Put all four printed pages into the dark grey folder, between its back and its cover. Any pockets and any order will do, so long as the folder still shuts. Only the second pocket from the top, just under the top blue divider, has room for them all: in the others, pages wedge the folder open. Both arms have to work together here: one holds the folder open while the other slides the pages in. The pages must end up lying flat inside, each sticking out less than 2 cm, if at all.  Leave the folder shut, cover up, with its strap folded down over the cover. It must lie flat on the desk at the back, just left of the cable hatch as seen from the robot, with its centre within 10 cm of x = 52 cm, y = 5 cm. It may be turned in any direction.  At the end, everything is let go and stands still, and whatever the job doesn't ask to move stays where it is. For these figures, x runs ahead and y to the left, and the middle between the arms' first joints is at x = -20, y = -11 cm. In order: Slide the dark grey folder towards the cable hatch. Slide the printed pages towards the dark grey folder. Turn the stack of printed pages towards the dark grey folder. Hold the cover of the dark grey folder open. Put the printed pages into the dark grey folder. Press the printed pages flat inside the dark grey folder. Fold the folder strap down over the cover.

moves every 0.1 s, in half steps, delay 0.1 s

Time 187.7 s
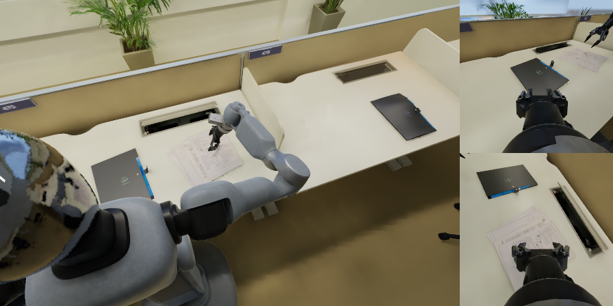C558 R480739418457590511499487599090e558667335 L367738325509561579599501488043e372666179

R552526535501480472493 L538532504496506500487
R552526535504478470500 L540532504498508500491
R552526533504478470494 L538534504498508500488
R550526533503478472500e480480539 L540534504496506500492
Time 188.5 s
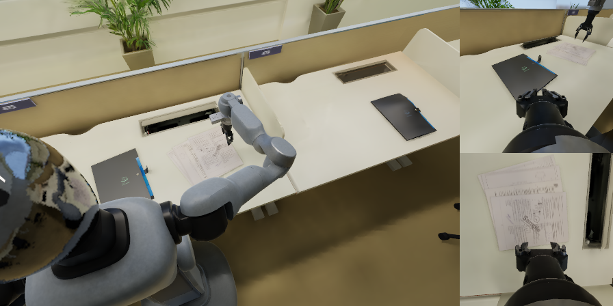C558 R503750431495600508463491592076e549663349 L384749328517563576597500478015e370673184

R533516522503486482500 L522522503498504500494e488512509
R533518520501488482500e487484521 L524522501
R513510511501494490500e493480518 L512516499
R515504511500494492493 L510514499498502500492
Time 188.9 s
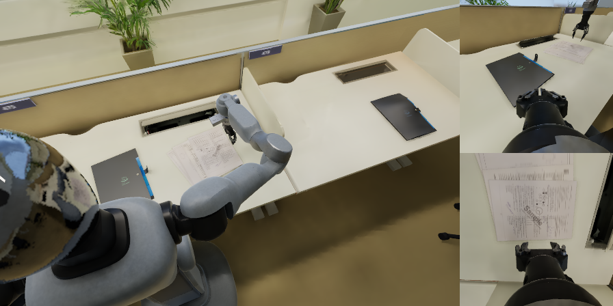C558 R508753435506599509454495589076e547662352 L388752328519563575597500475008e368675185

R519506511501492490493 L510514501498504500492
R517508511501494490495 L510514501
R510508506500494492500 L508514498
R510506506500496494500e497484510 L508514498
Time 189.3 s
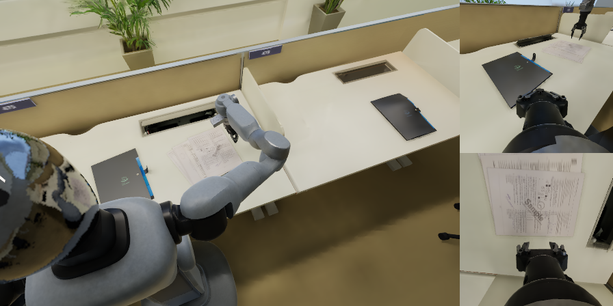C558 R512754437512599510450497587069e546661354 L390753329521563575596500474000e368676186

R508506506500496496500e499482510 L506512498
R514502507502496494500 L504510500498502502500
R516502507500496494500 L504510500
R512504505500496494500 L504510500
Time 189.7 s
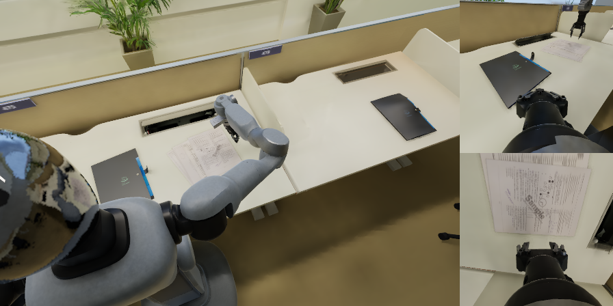C558 R514755438515598511447499585069e545659356 L392754329521564574596500473000e368677187

R506502504 L502510496
L498506498
L498506498
L498506498
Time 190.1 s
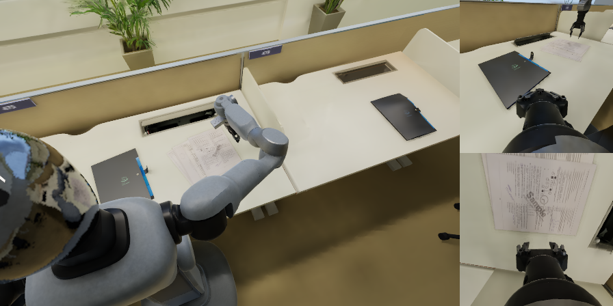C558 R515756438517598511446500584069e545659356 L393755329521564574596500472000e368678187

L498506498
hold
hold
hold
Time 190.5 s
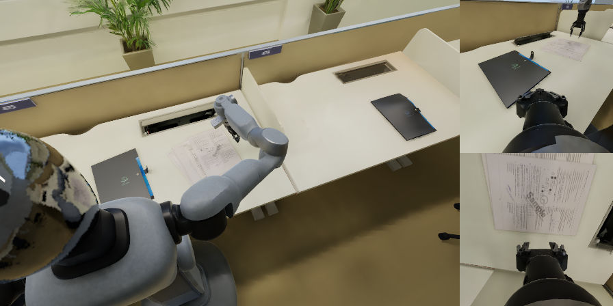C558 R515756438517598511446500584069e545659356 L392756329521564574596500473000e368678187

hold
R496512494500508500500 L494514504
R495526488500514500500 L486530507
R489528481498510502500 L475526517
R489522481498508502500 L471514527500498498500
R483512487 L452504538500496496500
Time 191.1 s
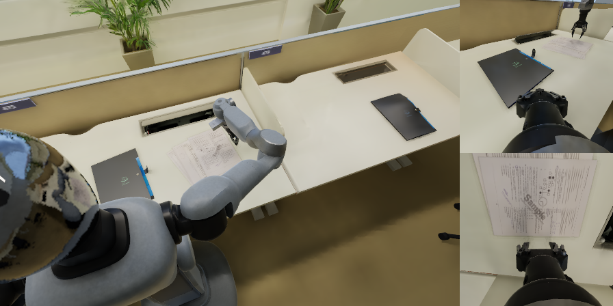C558 R514760436518598510452500588069e544660356 L389759331521564574596500473000e367681190

R475508487e498492506 L442504537500494492500
R465506484500494500500e498490508 L432502541500490492500
R461500484500490498500 L436502539501490490500
R471500489500494500500 L459502526500494494500
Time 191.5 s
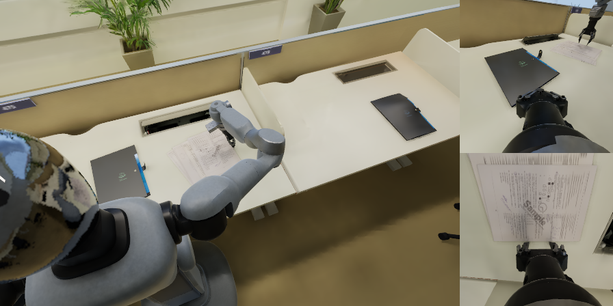C558 R509761434518598510452499588069e543660357 L379760339521562575597494478000e365686195

R467500488500494502500 L457504526498494494500
R461500484500492500500 L452502536499492490500
R467502486500492500500 L454498532502492496500
R463502484498492500500e491490512 L461502528500494494500
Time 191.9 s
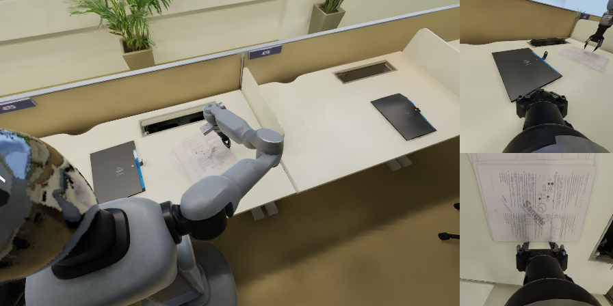C558 R502761432517598512448499585069e542660358 L370760346521561577598489483000e363691201

R461500484500492500500e491488514 L454502538499492488500e474518535
R466498490500492500500 L456500532500492494500e475512527
R469500486500492500500 L458504530500494496500
R463500484500492500500 L456504540501492490500
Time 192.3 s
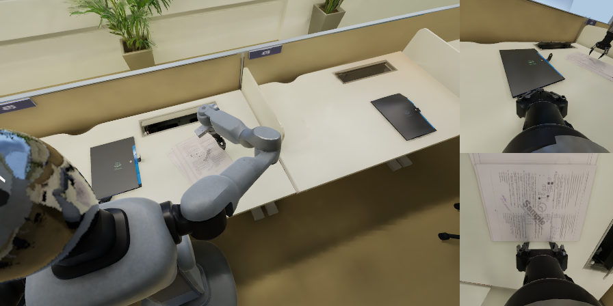C558 R495761429516598512443499582069e540659359 L362760353520560578598483487000e360694207

R469500486 L460498534500494494500
R469500488498494500500 L462502532500494494500
R469500486500494500500e487490513 L460502542501492490500e472512541
R471500489e491486514 L464500534500492492500e470504531
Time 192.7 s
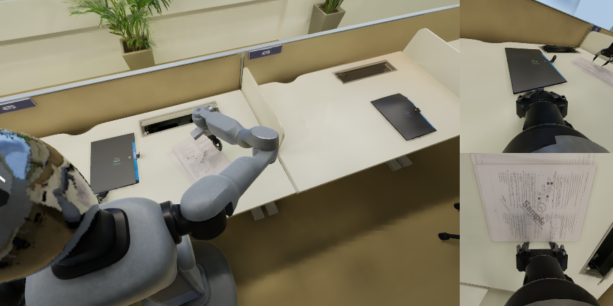C558 R489761427516598513440499580069e538659360 L355760361520558579597477492000e358698213

R476498491500494500500 L464504532498494494500
R472500491500494500500 L462506542499492490500
R476500491 L466500536500494494500
R482500491498496500500 L470502535500494492500e474504533
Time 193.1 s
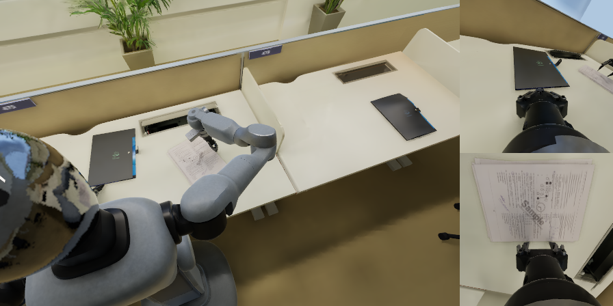C558 R483761425515598514437499578069e537658362 L347760369519557580596472497000e353700222

R484500491498496500500 L464502546501492488500e470504545
R486500493e493484512 L466500536500494494500
R500492500e499478510 L492490494499488486500
R510484506 L512478463499480476500
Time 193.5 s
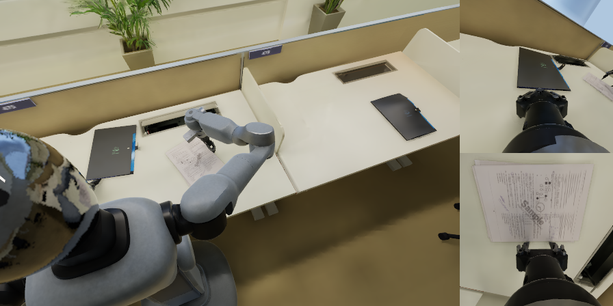C558 R481761424514598513436499576069e536657363 L341759375518555582594465502000e351702227

R500462492498500504500 L524470467501476474514e534494452
R491442476494502508500 L527466483503478474506e524492461
R489454485498502506500 L520474493503490484500
R479478471495504512500 L520482501503490486500
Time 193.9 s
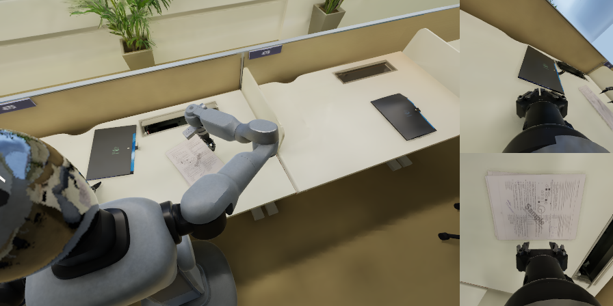C558 R480754422512599511436499577069e538653363 L344757369515552584584449517005e357701220

R469496442487506517500e521486489 L520484507503486484506e511498489
R465496438487508519500e523486487 L528488505503486482507e505494486
R467494440487506519500 L524488505503486484509
R465494438487506519500 L528488505503486480506
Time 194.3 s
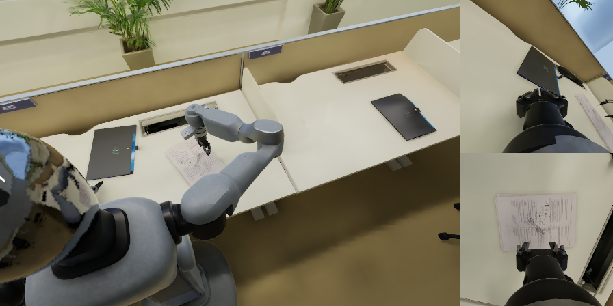C558 R473752412500600503440497580069e542651361 L347756370512550586575439525009e360702218

R467496436487506519500 L528486507503486480500e514500491
R463496436487506521500 L522486507503484482507e503496488
R465496436485508519500 L528486505503486482506
R465496436485508519500 L528486505503486482500
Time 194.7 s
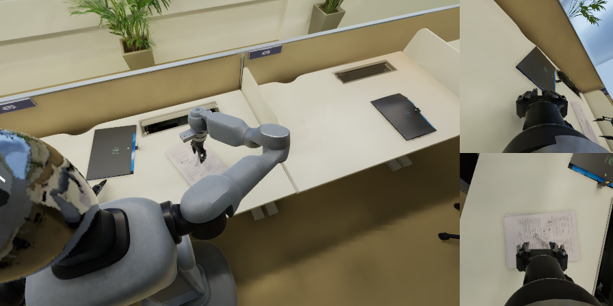C558 R464751399485599494444497583069e547652357 L351755371508548587562429533016e365703217

R465496436487508521500 L526484507503484480507
R467496436487510521500 L526484509505482478506e520502493
R475498449489508517500 L522484507505484482500e501496490
R476498451489512517500 L528488503501484480507
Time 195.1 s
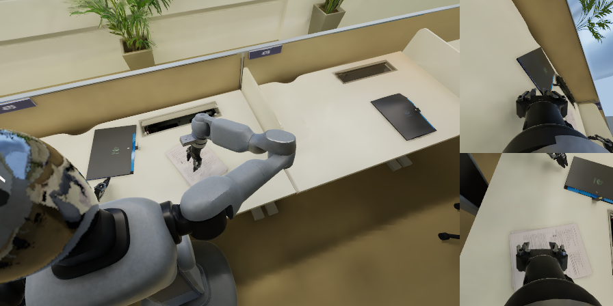C558 R457750387469594486450497587069e551654352 L356755373504546589546420539024e373705217

R473496447489516519500 L532484508503480474506
R478498451489520519500 L535482512505478472510
R484496459489522517500 L532484510503476472507e528502497
R495498474493526514500 L532484510503476472510e514498495
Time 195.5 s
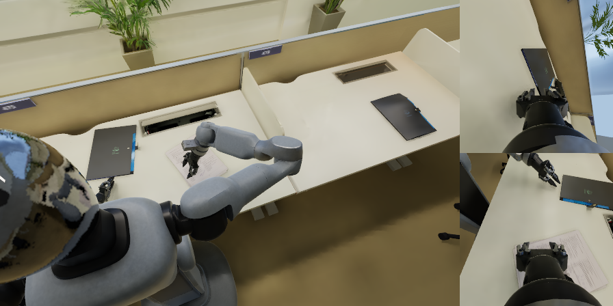C558 R450749378454587484462497592069e556654346 L361754374498545589524413544033e381706217

R499500484495528512500 L534484508503480474507
R508502496496532508500 L533494512503480474508
R516502507496534506500 L527502515503480476505e514506509
R521500515498534504500 L515502511503490486500e470500502
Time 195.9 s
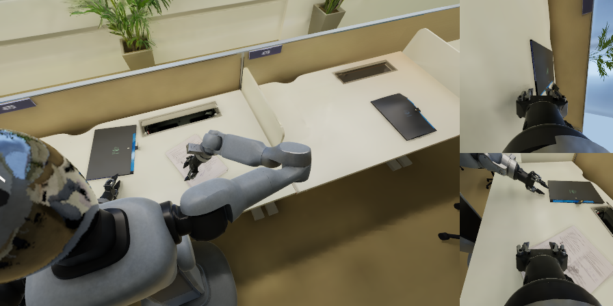C558 R450749376444583493484498599069e562652339 L367754376491544589499410545043e387707218

R525502521500536502500 L506504502
R525502523500538502500
R527502521500538502500 Le454494498
R525502521500536502500 Le444494497
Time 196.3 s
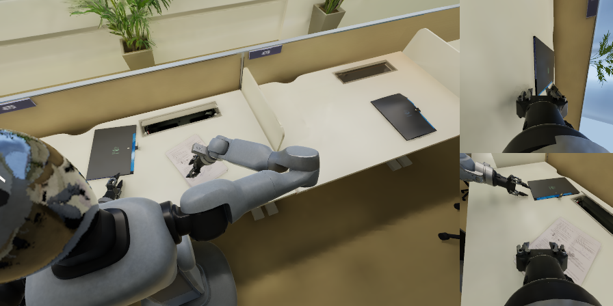C558 R454749382442581509512498599069e566649334 L368754377491544589494410544045e383707218

R525502521500536502500
R525502521500536502500
R525502521500536502500 Le460494500
R523502523500536502500e509502482 Le452492500
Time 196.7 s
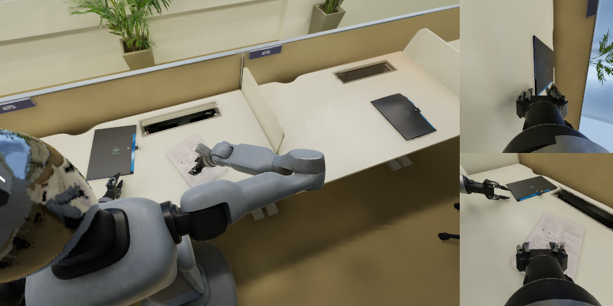C558 R459749388445580525539498592069e569647330 L368754377491544589495410544045e378706218

R523502523500536502500e507504484
R514502509500520502500
R510500506500516502500
R515498517500524502500
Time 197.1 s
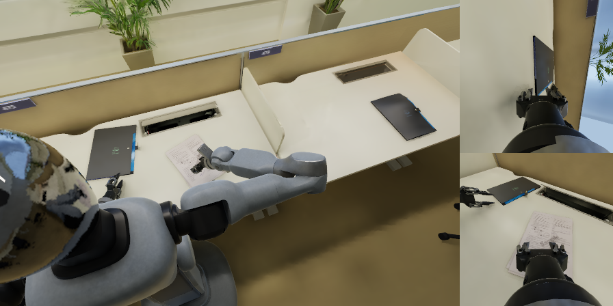C558 R462750392451579536557498582069e570648328 L368754377491544589495410544045e374706218

R513500513500522502500 Le470494502
R506500504500512500500 Le470494502
R504500504500510500500
R504498506500512502500
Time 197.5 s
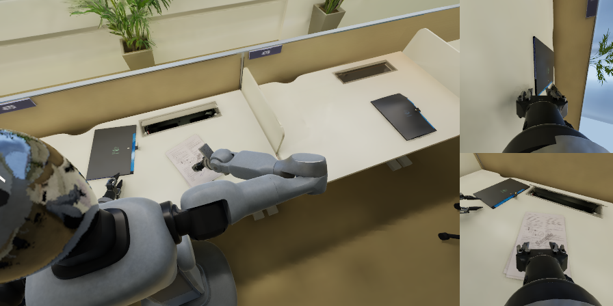C558 R465750395456579543568498574069e570648327 L368754377491544589495410544045e370705218

R506500506500512502500
R506500506500512502500
R504500506500512502500
R502498504498510502500
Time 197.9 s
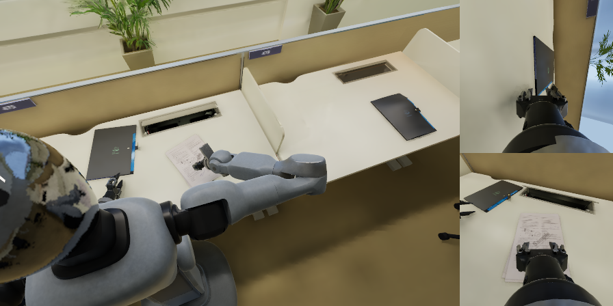C558 R467750397459578547574499567069e570649327 L368754377491544589495410544045e370705218

hold
Le488498501
Le488498501
hold
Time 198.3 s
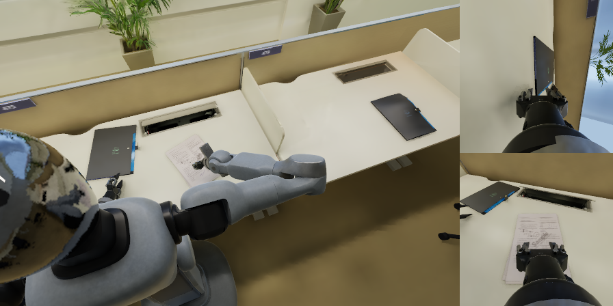C558 R467750398460578548577500564069e569649327 L368754377491544589495410544045e369705218

hold
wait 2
R481504523
R462506546
R453502564
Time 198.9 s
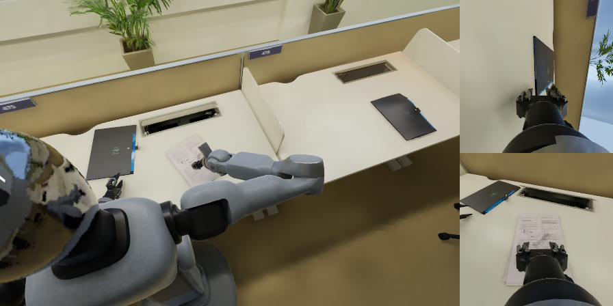C558 R464751399460579547576500565069e568652329 L368754377491544589495410544045e369704218

R472500547
R472502547
R465506554
R455502564
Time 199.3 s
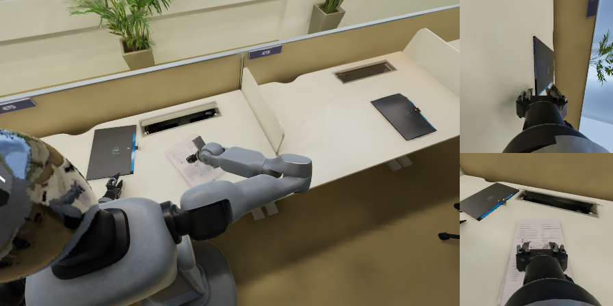C558 R457752409460579547576500565069e562661334 L368754377491544589495410544045e368704218

R472500545
R472502545
R463506554e460512544
R453504562e451510552
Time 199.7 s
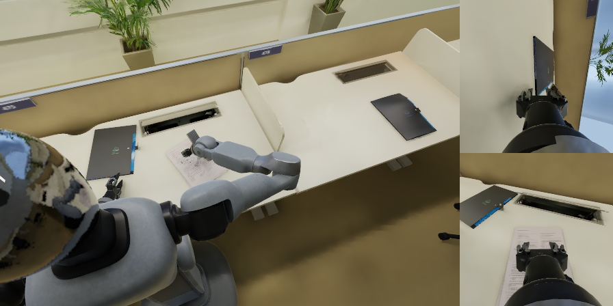C558 R449753418460579547576500565069e555667340 L368754377491544589495410544045e368704218

R472502545
R472504541
R465508550498502500500
R455504562e448502547
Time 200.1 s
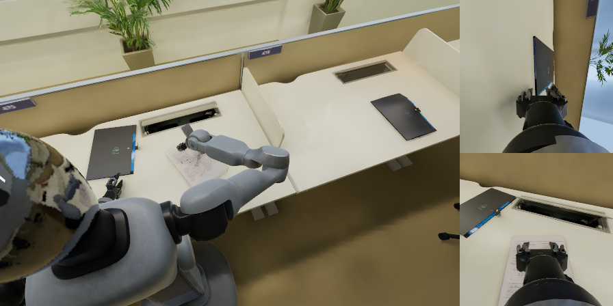C558 R442754427460579547577500564069e547669347 L368754377491544589495410544045e368704218

R472502545e466486538
R476508545
R467518550
R468514542
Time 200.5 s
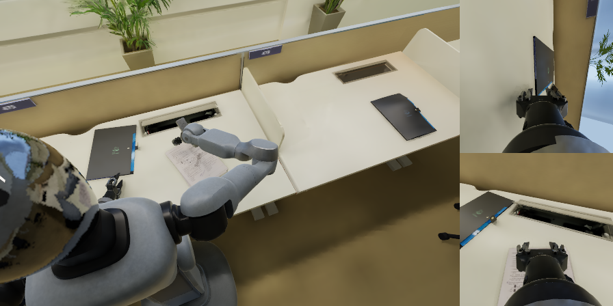C558 R434755437460579547577501564069e538670355 L368754377491544589495410544045e368704218

R493522516e485488517
R514534497e504484508
R529532481
R533520478
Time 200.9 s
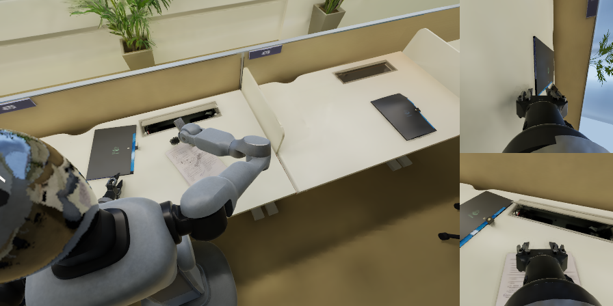C558 R432760439460578547577501564069e534670358 L368754377491544589495410544045e368704218

R542510470500504500500
R550504466500506500500
R564504465500512500500e549478474
R572504468500516500500e549476472
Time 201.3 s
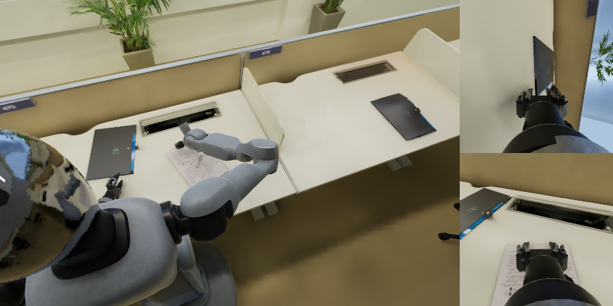C558 R440761433461578549579501561069e541668354 L368754377491544589495410544045e368704218

R555504475500512498500
R553504473498514498500
R562504467498516500500
R553504473500512500500
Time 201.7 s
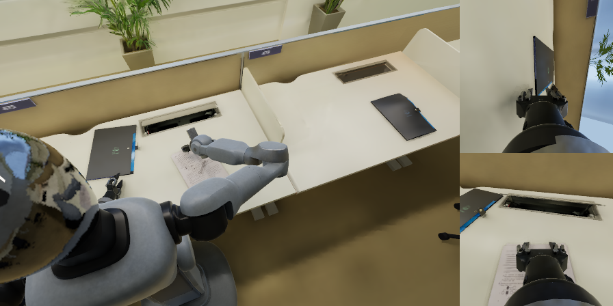C558 R451761428467578553585501552069e548665349 L368754377491544589495410544045e368704218

R554504471500514498500
R560504463498516498500
R550504468498512500500
R550504468498514500500
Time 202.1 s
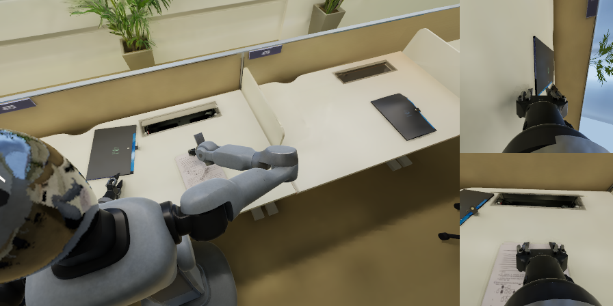C558 R462761423472578556590501543069e555662343 L368754377491544589495410544045e368704218

R560504459498518498500
R550504464500512498500
R546506460500512500500
R556504455498516500500
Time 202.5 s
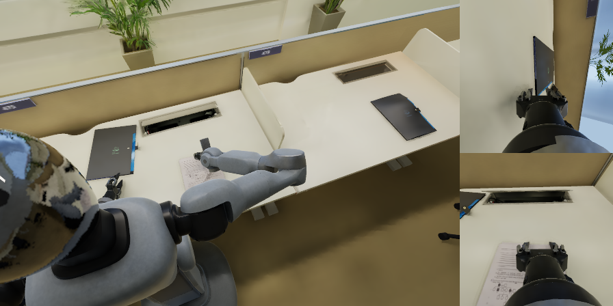C558 R471761417478578559594501533069e560659338 L368754377491544589495410544045e368704218

R546506460498512498500
R544506458498512498500e519492471
R551506448498516500500e524488465
R544506456498514498500
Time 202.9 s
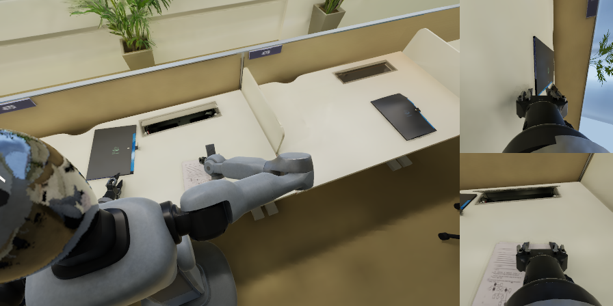C558 R480761409484578561597502523069e564656334 L368754377491544589495410544045e368704218

R542506452498514498500
R547506444498516500500
R540506452498512498500
R539506450498512498500
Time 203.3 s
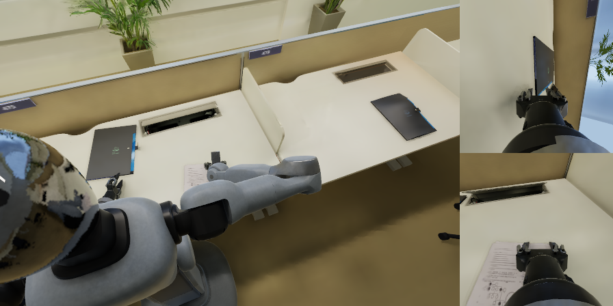C558 R488761401491578563599502512069e568653329 L368754377491544589495410544045e368704218

R543506440498516500500
R537506448496512500500
R535506446496512498500
R543506438498518498500
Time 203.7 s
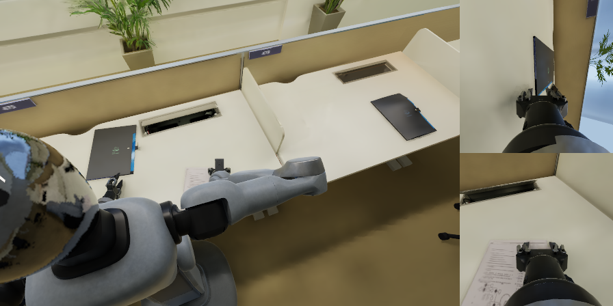C558 R495761392497578563600502502069e570650327 L368754377491544589495410544045e368704218

R531506445498512500500
R529506443496512498500
R537506434496516498500
R527508443498512500500
